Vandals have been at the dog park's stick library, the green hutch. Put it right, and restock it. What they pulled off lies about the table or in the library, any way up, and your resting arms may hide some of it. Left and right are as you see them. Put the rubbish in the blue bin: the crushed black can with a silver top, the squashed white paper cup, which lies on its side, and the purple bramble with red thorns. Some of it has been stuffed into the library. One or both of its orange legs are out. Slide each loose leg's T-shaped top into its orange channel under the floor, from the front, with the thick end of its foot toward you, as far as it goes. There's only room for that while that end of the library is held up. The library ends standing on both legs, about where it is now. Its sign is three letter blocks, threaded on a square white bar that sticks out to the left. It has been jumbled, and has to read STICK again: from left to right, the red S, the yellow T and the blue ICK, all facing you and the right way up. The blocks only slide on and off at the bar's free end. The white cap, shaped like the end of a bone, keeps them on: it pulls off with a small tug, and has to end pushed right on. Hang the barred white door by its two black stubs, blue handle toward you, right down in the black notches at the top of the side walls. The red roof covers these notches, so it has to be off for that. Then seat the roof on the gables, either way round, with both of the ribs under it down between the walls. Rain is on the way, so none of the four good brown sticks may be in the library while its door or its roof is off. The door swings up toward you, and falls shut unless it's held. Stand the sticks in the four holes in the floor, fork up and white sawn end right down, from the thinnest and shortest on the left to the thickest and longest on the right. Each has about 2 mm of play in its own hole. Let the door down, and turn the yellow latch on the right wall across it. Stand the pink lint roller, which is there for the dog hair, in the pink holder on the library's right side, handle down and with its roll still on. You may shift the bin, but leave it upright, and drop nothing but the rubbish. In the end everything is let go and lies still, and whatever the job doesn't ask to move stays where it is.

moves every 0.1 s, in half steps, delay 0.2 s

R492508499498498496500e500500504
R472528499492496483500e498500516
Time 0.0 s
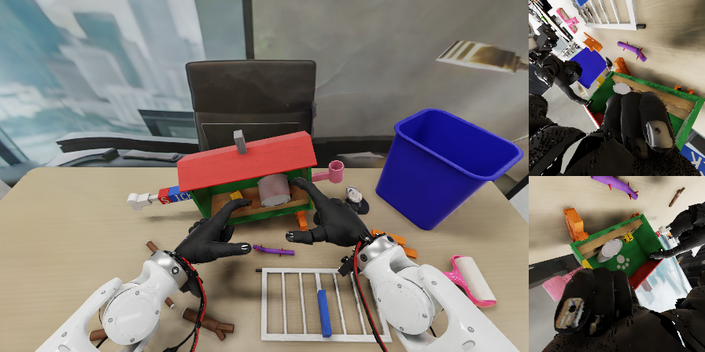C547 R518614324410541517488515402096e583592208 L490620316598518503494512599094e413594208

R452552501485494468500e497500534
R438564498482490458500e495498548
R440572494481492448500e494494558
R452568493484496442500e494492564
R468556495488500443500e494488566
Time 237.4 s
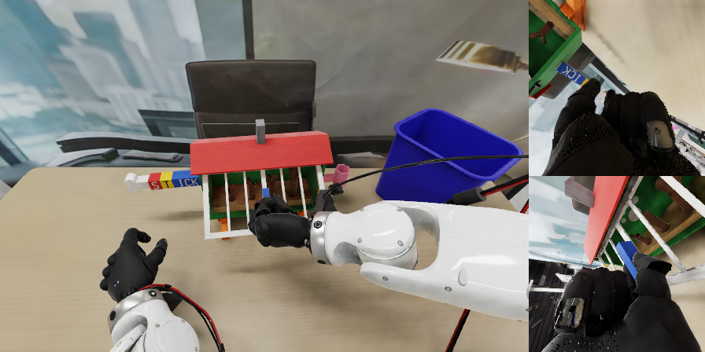C547 R501609325494547588600504505010e601547252 L441619314528531591404506528022e421596193

R497538508530500503494
R499532510526500503494
R499528508522500502494
R499524510520500502494
R497522512520500502494
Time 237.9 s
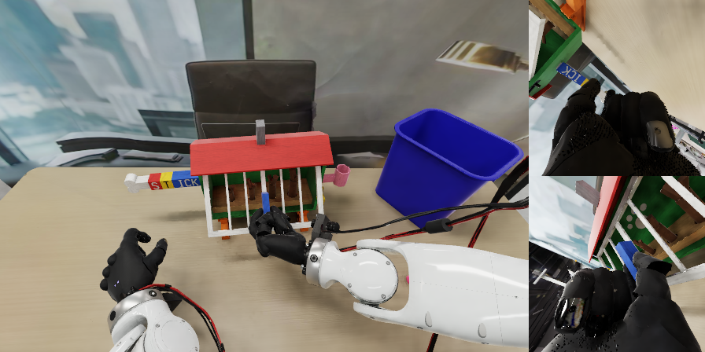C547 R501615329493520598600505507010e596556253 L441619314528531591404506528022e421596193

R497520514522500502494
R499520512522500502494
R499520512522500502494
R497520514522502502494
R496518516520502502494
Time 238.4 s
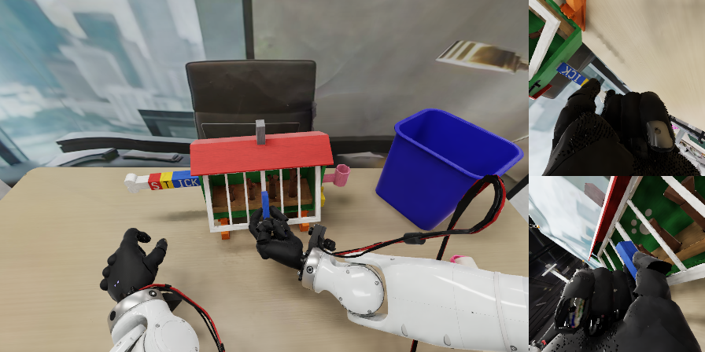C547 R501619332492499600599506508010e589563254 L441619314528531591404506528022e421596193

R498518516520500502494
R498516518522500502494
R498516518522500502494e442516520
R499510510512500501514e460504518
R496504504504498496510
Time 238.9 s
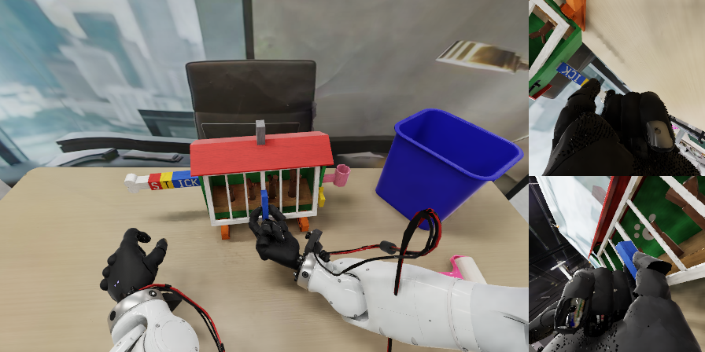C547 R501622337494479598599508508010e581570255 L441619314528531591404506528022e421596193

hold
hold
hold
hold
R498500500500500500514
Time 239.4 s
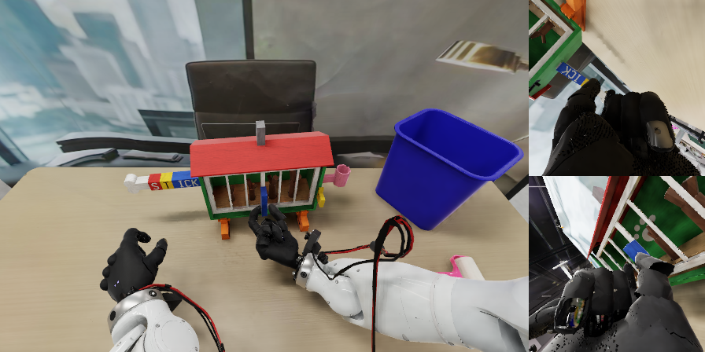C547 R500623337493477597599507509014e577570257 L441619314528531591404506528022e421596193

R500500500500500500514
R500500500500500500507
hold
hold
hold
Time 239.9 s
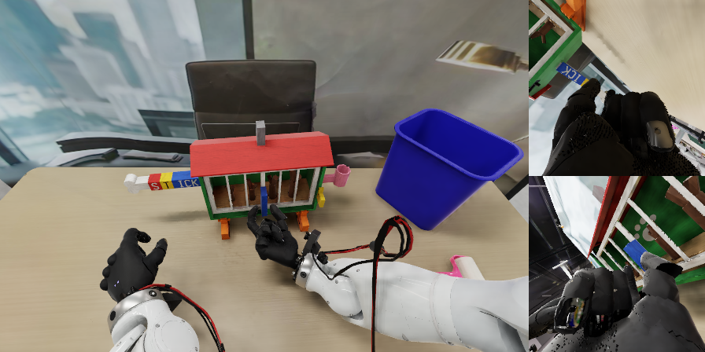C547 R500623337493477597599507509026e579569257 L441619314528531591404506528022e421596193

R503496472
R505490444
R515482433
R524472436e544456504
R520478460e523458516
R528468461
R547448450
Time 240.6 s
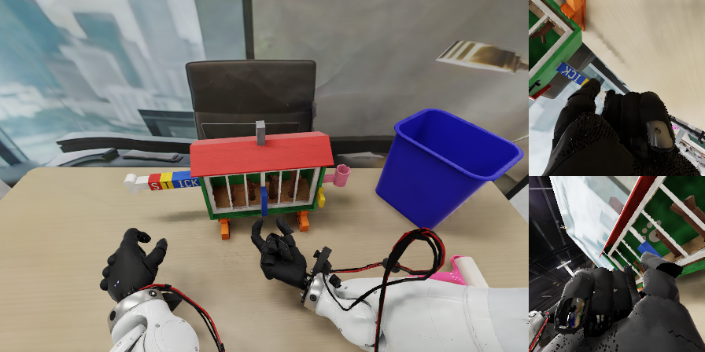C547 R504618324493477597599506509026e588563255 L441619314528531591404506528022e421596193

R562440446
R560438446e560432482
R535464469e528454497
R509488491
hold
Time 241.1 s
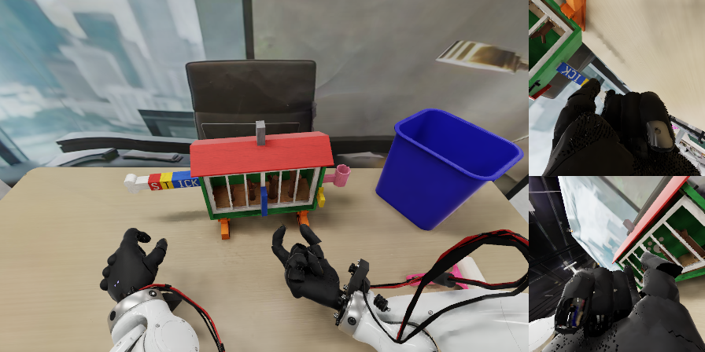C547 R515606312493477597599506509026e599552252 L441619314528531591404506528022e421596193

hold
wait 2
R509512511496500498500e500500500
R530542539487500493500e500498500
R560568568477500488500e500496502
R584566587475500488500e500492504
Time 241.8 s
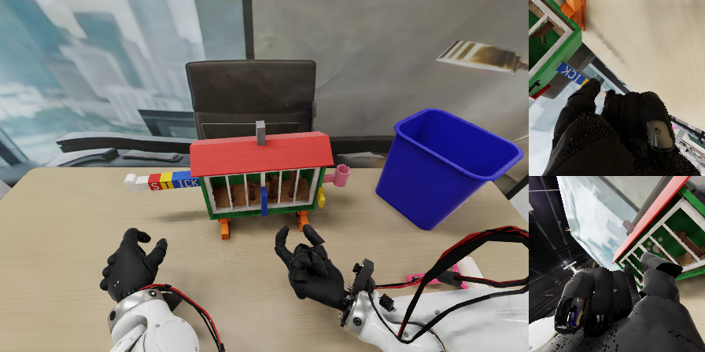C547 R518610315491483598599505510026e600550252 L441619314528531591404506528022e421596193

R592548587479500492500e500492504
R583524572486500495500e500494502
R554508545494500497500e500496502
R522498522e500498502
R504500504
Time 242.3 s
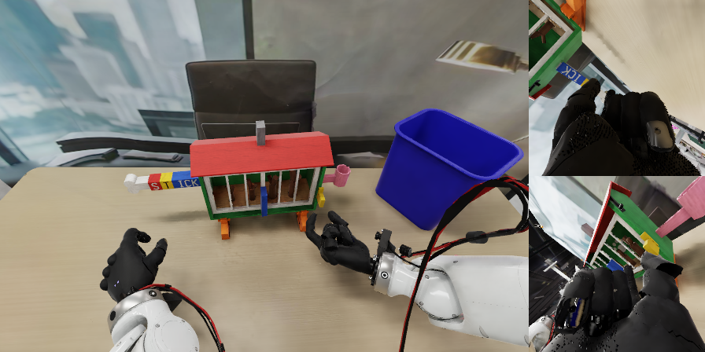C547 R537621333491500600600500509026e600549253 L441619314528531591404506528022e421596193

hold
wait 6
R496508522500500500505
R492514545500500498505
R491516551
R495518550
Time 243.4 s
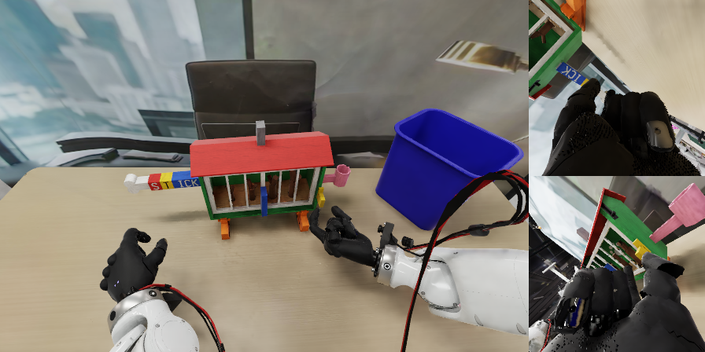C547 R537623337490500600600500510029e597550255 L441619314528531591404506528022e421596193

R497516532502500500487
R498508518502500500487
R501506506500500500476e501512494
R502500504500500500482e507508493
R500498500500502500495
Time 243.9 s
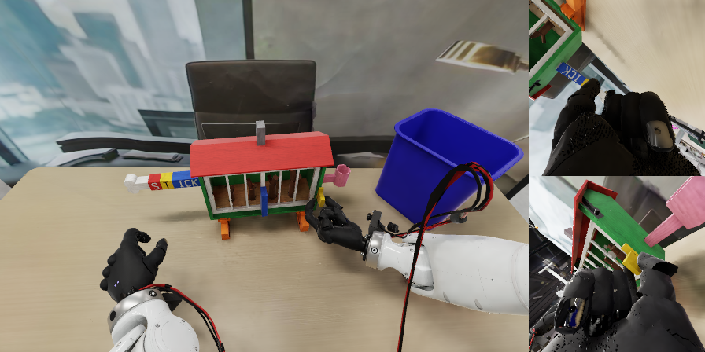C547 R536626345490500599599499510008e591554258 L441619314528531591404506528022e421596193

R500498500500502500495
R500498500500500500495
R500498502502500484496
R502498502503500470496
R502496500504500464496
